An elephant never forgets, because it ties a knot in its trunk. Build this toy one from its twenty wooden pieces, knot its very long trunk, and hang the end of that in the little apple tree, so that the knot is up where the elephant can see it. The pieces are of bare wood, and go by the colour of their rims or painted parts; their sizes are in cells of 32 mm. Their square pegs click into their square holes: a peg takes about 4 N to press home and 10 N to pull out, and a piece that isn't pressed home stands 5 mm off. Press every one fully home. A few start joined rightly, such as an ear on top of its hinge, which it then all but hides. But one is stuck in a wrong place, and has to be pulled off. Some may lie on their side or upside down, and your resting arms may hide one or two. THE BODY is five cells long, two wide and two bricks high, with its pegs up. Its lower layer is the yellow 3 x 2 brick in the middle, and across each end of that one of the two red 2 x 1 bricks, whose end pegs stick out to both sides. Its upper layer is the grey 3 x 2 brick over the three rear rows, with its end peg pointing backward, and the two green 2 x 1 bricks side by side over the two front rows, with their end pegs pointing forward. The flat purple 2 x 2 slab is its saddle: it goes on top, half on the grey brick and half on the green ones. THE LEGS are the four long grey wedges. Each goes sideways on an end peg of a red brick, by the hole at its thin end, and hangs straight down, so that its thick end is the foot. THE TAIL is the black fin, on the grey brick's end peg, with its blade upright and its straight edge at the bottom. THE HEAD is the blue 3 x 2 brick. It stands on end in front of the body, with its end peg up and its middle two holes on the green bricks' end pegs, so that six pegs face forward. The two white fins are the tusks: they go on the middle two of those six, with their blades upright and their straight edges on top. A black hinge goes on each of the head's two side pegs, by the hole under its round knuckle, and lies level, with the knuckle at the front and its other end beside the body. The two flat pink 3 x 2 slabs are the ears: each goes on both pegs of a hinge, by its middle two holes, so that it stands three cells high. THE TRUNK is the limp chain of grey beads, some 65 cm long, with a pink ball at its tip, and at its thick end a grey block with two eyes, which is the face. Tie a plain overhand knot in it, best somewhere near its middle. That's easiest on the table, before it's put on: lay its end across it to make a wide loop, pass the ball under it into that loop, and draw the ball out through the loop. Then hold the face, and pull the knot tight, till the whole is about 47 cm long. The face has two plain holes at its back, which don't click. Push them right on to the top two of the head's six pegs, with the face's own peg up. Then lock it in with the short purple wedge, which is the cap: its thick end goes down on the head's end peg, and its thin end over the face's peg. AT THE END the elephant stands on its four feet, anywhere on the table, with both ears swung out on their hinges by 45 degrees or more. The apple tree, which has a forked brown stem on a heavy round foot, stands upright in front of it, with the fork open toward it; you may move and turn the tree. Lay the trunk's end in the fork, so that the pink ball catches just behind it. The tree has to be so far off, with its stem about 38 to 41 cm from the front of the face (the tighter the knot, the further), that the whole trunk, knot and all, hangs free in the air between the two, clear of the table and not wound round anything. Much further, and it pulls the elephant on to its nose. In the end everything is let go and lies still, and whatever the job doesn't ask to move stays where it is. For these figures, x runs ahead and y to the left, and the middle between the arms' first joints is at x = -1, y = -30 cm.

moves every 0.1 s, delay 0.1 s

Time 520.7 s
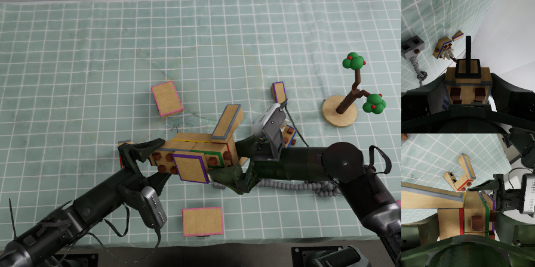C567 R505657303415550518456454423076 L479669310570529565475424560063

R500501500499500500521 L502496498
R501508497495500499500 L503490501502500497490
R502510497494500499500 L503489502502500497490
R502510497494500499500 L503489502502500497490
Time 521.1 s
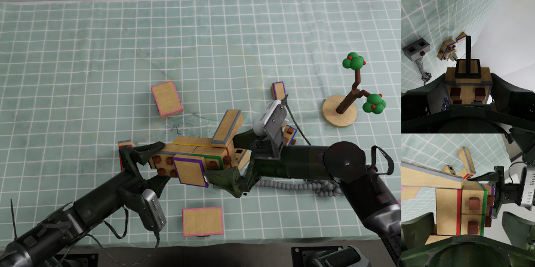C567 R504654304414548520457457421099 L479671309570531564478424561063

R502510496494501499500 L503489501502500497490
R502510496493501499500 L503490501502500497490
R502511496493501498500 L503490501502500498490
R503510496494501498500 L503490501502500498490
